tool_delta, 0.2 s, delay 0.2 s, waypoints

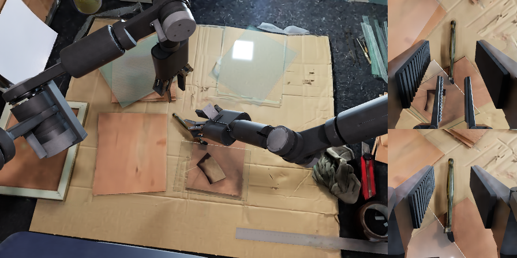R 1 874 458, -49 70 51, 72 0 69, 35. L -51 818 507, 0 100 0, 71 0 71, 43. Camera 975, 0 90 44, 100 0 0

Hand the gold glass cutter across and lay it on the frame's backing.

R489499510500500500499 L502501495500500500502
